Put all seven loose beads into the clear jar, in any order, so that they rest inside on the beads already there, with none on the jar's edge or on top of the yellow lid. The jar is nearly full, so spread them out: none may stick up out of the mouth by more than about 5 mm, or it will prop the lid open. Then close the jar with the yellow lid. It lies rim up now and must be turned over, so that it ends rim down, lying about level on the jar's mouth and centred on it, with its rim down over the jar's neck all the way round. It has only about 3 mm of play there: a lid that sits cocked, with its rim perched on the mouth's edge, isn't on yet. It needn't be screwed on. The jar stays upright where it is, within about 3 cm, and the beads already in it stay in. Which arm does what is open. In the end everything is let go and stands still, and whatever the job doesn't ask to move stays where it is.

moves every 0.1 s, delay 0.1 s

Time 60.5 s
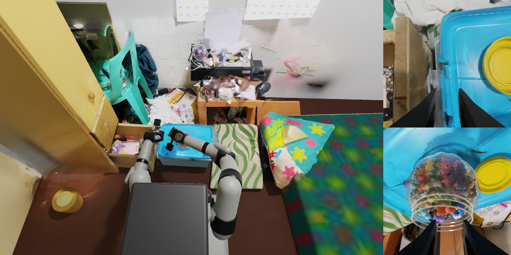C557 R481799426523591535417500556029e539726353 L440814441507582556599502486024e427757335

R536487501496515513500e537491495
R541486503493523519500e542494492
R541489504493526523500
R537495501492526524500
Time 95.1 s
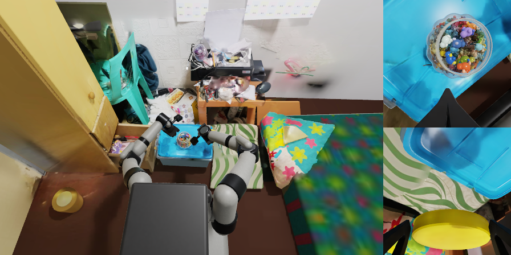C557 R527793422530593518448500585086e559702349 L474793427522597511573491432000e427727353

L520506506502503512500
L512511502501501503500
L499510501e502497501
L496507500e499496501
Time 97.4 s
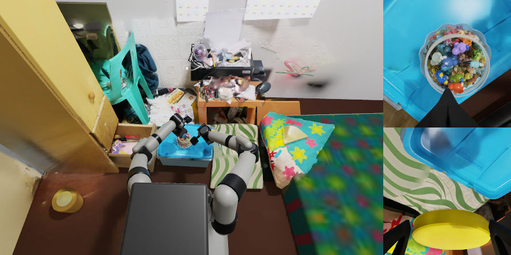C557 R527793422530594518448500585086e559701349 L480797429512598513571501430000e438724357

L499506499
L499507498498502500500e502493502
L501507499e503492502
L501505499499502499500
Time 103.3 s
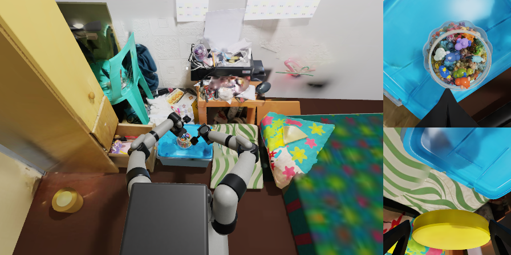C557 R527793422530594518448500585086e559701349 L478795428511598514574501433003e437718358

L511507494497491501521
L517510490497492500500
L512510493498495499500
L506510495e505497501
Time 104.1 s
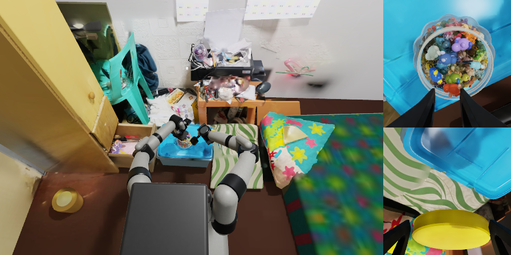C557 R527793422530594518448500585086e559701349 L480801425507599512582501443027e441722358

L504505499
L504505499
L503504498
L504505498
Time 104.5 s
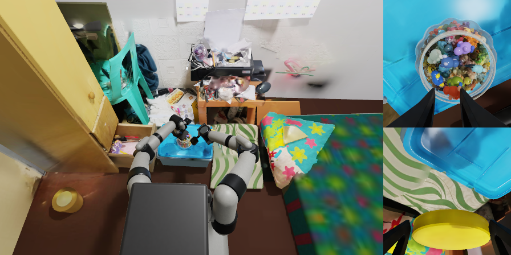C557 R527793422530594518448500585086e559701349 L480802426507599513582502443027e441722358

L503504497e502496501
L503502498e502495501
L503502498499500499487
L503502498499501499487
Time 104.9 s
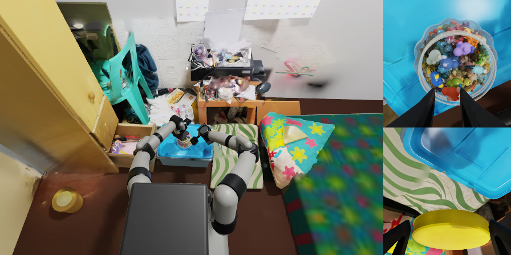C557 R527793422530594518448500585086e559701349 L480802426507599514582502443025e442720358

L503502498499501499493
L502501499
L502501499
L502501499
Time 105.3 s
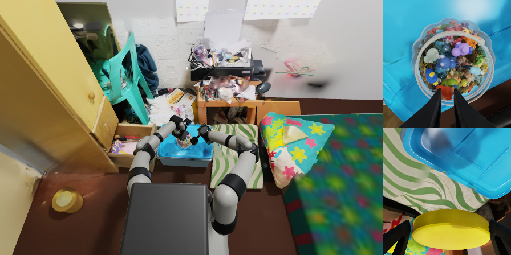C557 R527793422530594518448500585086e559701349 L481803426508599513582501443014e442720358

L502501499
L502501499
L503498499
L503496500
L504494501
L504493500
L504495499
L504497500
L503498500
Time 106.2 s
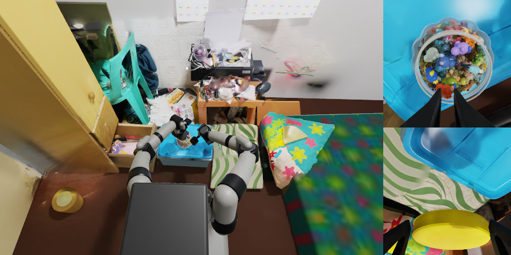C557 R527793422530594518448500585086e559701349 L481802426507599512582501442014e442720358

L504498500
L503498500
L503498500
L503498500
L502498500
L502498500
L503498500
L502498500
L502498500
L502498500
L502498500
L502498500
L502498500
L502498500
hold
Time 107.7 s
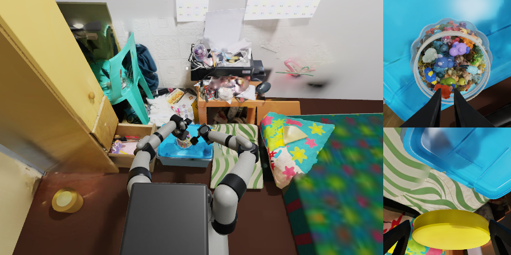C557 R527793422530594518448500585086e559701349 L481802426508599512582501442014e442720358

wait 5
L500496500500503501500
L500491500500506501500
L495487503499513503514
L493485506498518503514
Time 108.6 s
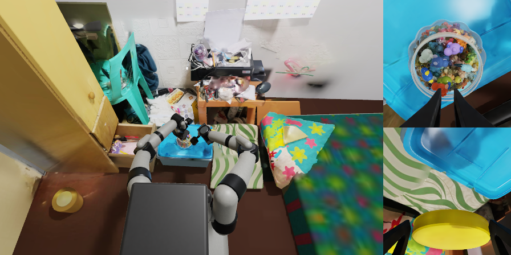C557 R527793422530594518448500585086e559701349 L483799425509599510577499437017e443717359

L493488508498518503507
L496493506499518503500
L501502502500511502500
L501507501500503501500
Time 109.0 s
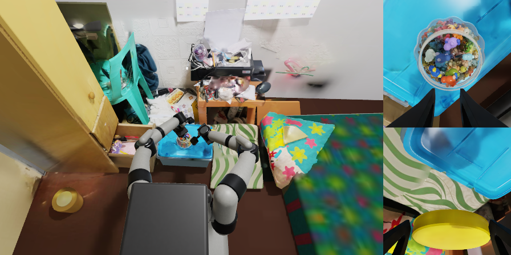C557 R527793422530594518448500585086e559701349 L481795427507600505560500420027e446709359

L498510501
L498512500
L500511499
L500509499
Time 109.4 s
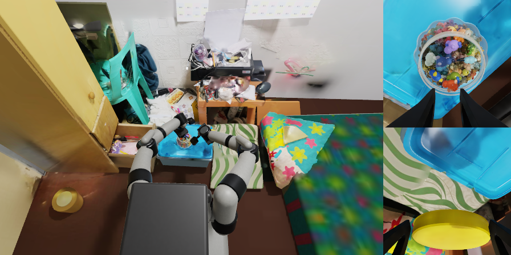C557 R527793422530594518448500585086e559701349 L480798428506600505559501419027e447709359

L500505500
L499503501
L499502501
L499502500
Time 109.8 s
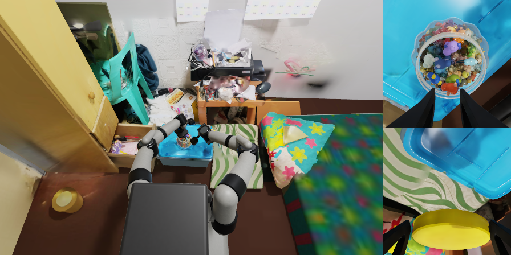C557 R527793422530594518448500585086e559701349 L481799428506600505559501419027e448710359

L499502500
L499502500
L499502500
L499502500
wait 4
L500502499
L500504499
L500505498
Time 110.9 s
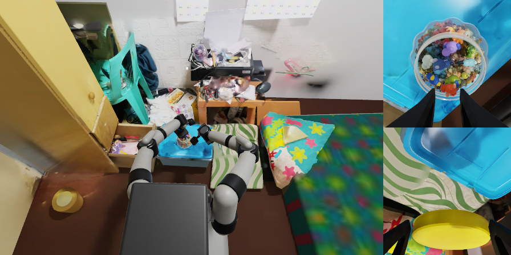C557 R527793422530594518448500585086e559701349 L481800427507600505559500419027e448711359

L500504499
L499504499
L499504499
L499504500
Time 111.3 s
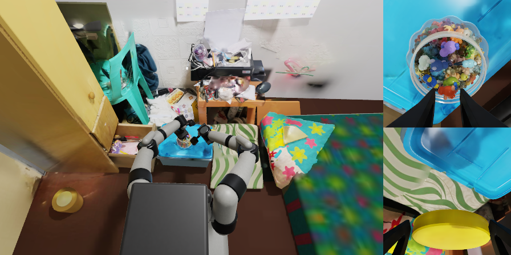C557 R527793422530594518448500585086e559701349 L481802426506600505559500419027e448712359

L499504500
L500504500
L498505501
L499504501
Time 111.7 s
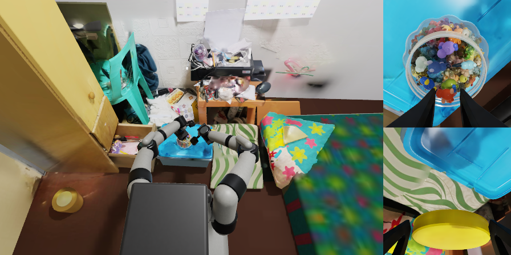C557 R527793422530594518448500585086e559701349 L481803426507600504559500419027e448712359

L501503501
L501502500
L500500500
hold
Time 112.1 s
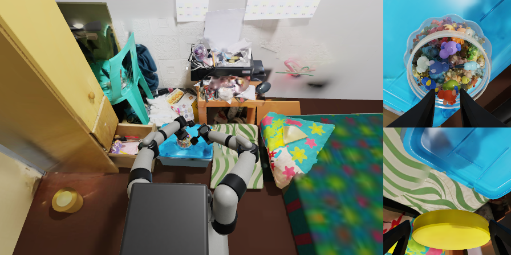C557 R527793422530594518448500585086e559701349 L480804427506600505559500419027e448713359

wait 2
R506500500 L500500500500500500487
R510500500 L500500500500500500487
R514500500 L500500500500500500494
R514499502 L500500500500500500494
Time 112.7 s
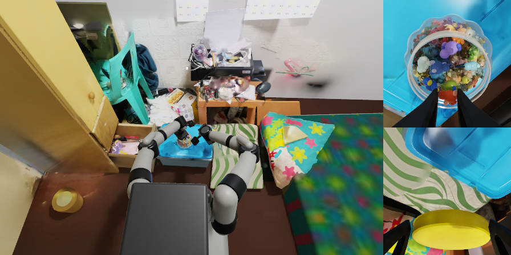C557 R529793422531594518448501585086e559701348 L480804427506600505559501419021e448713359

R512499502 L501497500500500500494
R511499502 L501494501500500500504
R507499501 L501491501
R502499501 L502489500
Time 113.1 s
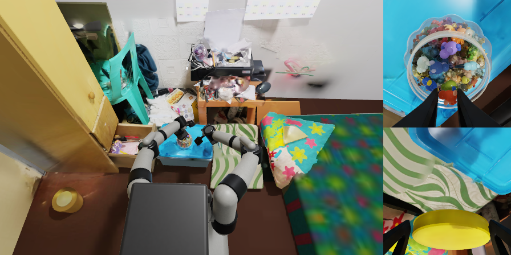C557 R534793422531593517448501585086e562701347 L481804426506600505559500419021e448713359

R498499501 L507488501
R498499501 L509489500
L513494498
R498499501 L517497498
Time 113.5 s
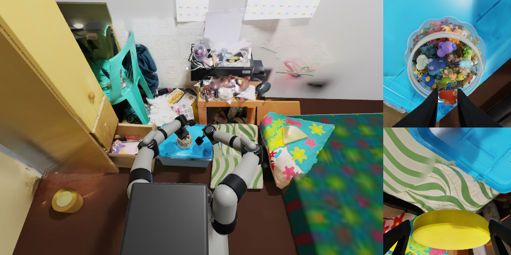C557 R534793422531593518448501585086e562700347 L482801426506600504559500419021e449711359

L512501499
L505505499
L498504501
L498502501
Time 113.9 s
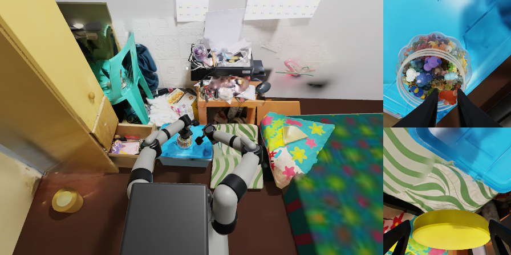C557 R534793422531593518448501585086e562700347 L487800426507600505558500419021e451711360

L499500502
L499499502
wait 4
L500502502
L500505502
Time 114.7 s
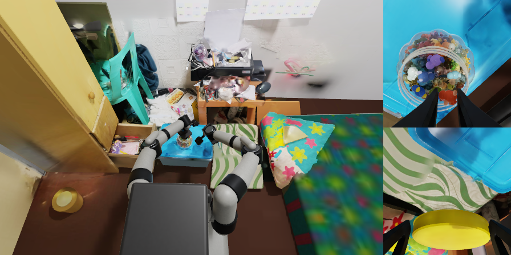C557 R534793422530594518448501585086e562700347 L486801426506600505559500419021e452712360

L501507500
L501507499
L501504499
L501503499
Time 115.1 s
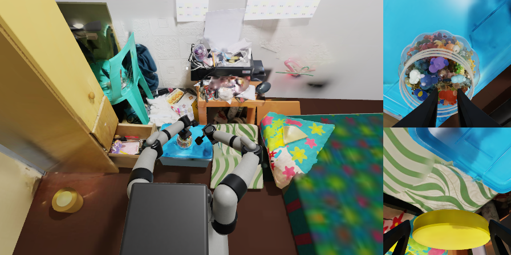C557 R534793422530594518448501585086e562700347 L486803427505600506559502419021e453713360

L502502499499500499514
L502501499499500500506
L502501499
L502500499
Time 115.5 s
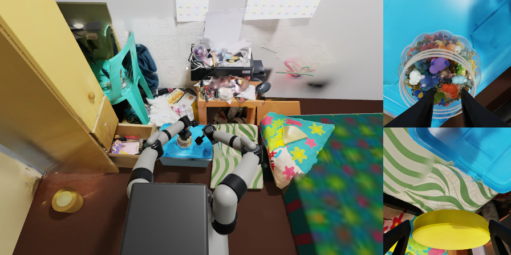C557 R534793422530594518448501585086e562700347 L486803427505600506559502419029e453713359

L501500498
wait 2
L500498499
L500495499
L499488498
L497484498
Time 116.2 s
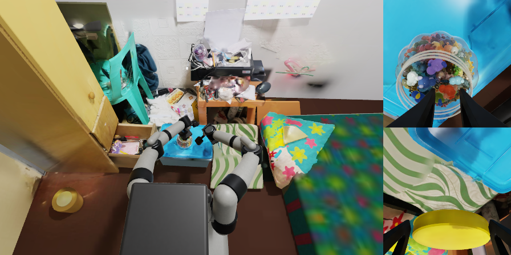C557 R534793422530594518448501585086e562700347 L487803426506600505559500419027e453712359

L484480498
L473480495
L470486496
L472492498
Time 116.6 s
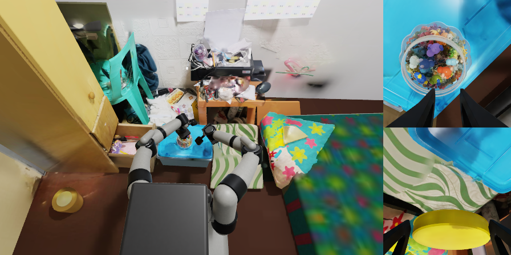C557 R534793422530594518448501585086e562700347 L483796424508600504558499419027e445709359

L486497498
L495499499
L498499500
hold
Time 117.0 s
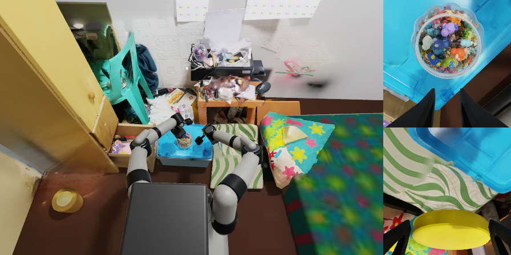C557 R534793422530594518448501585086e562700347 L477795424506600504559500419027e440708358

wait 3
R489500500 L490499500501499499500
R478500501 L480500501502497498500
R459499502 L457501505505492497500
R447497503 L444501507507489495500
R439494505 L433502506508486494500
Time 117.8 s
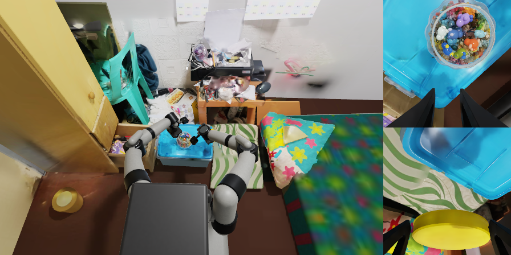C557 R523792423530594518447501585086e556702350 L469793426510599510563501422027e431707356

R436495504 L430504505508484493500
R438496503 L435503505508485493500
R438495502500500499490 L438502505507486494500
R447498502 L450502503505489495500
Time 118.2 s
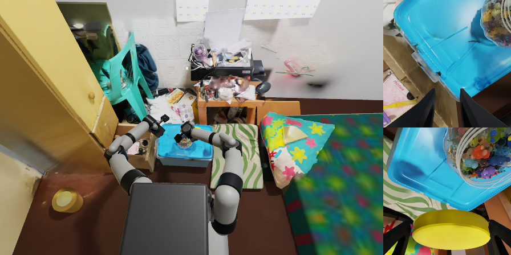C557 R499790426530594518447500585086e540705355 L444793429517596524577502436027e414708348

R453501501 L459501503505492496500e480505484
R468508500 L472501502503495497500e486505489
R479513499 L480503500502497498500
R493515499 L490503499
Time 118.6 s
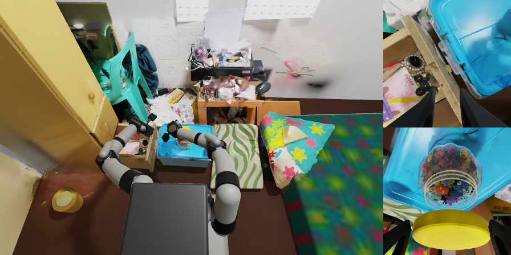C557 R482790427530593519447500585086e525709357 L429793431519593532583502445027e406708343

R498513499 L494501499
R500509500
R501506501
R499503501
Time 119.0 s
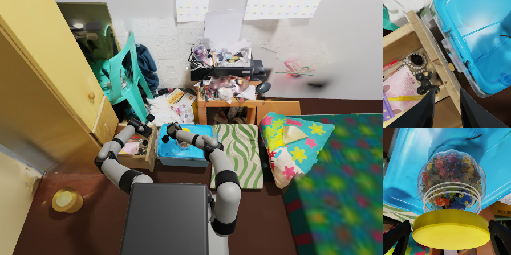C557 R482795426531593518448501585086e523712356 L427793431518593532584502446027e405709342

hold
hold
hold
hold
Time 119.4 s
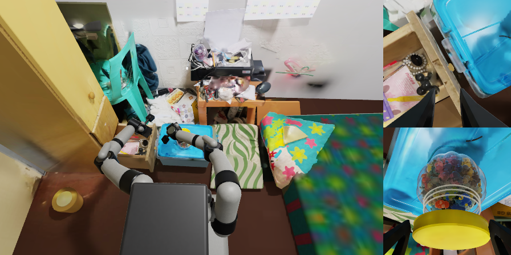C557 R482796427531593518447501585086e522712356 L427793431519593532584502446027e405709342

hold
hold
hold
R499502501
R499504501
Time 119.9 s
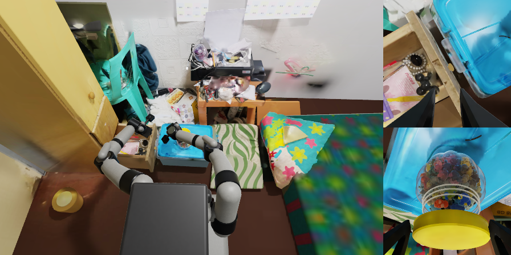C557 R482796427531593518448501585086e522713356 L427793431519593532584502446027e405709342

R498505500
R498505500
R499504500
R499504500
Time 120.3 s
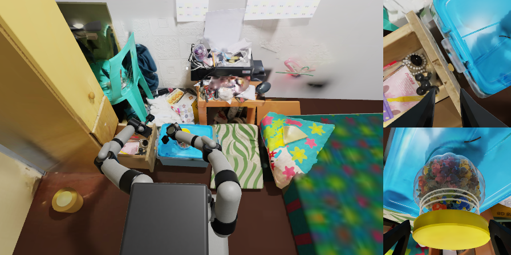C557 R481798427531593518448501585086e521714356 L427793431519593532584502446027e405709342

R499505500
R499505500
R499503500
hold
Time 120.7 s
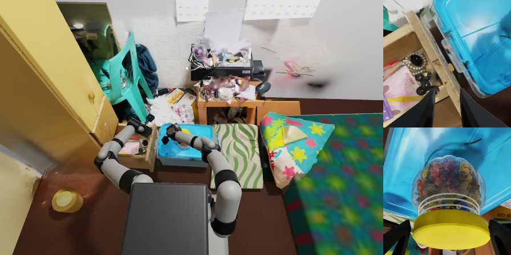C557 R481799427531593518448501585086e520715356 L427793431519593532584502446027e405709342

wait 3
R500502499
R501504499
R501506499
R501506500
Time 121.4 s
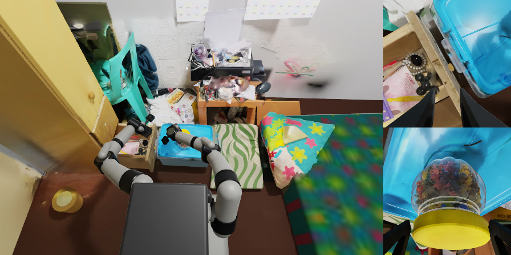C557 R481800427531593518447501585086e519715356 L427793431519593532584502446027e405709342

R500506499
R499505499
R499505499
R500506500
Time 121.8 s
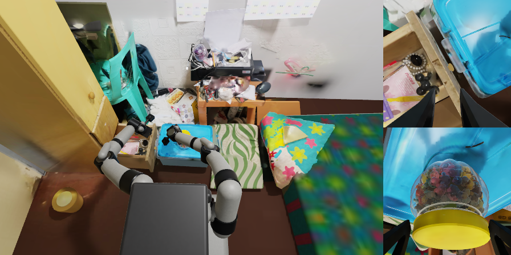C557 R481803427531593518448501585086e519716355 L427793431519593532584502446027e405709342

R499504500
hold
hold
hold
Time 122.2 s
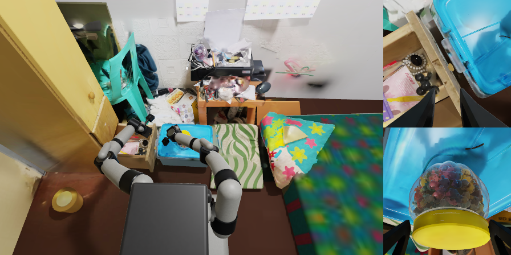C557 R481804427531593518448501585086e518717355 L427793431519593532584502446027e405709342

hold
hold
R501500500500500499514
R501500500500500499505
hold
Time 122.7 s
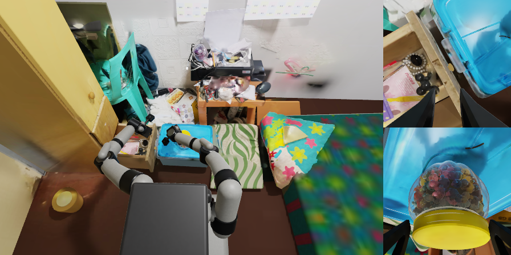C557 R481804428531593519448501585088e518717355 L427793431519593532584502446027e405709342

hold
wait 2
R493495494
R485489490
R483478489
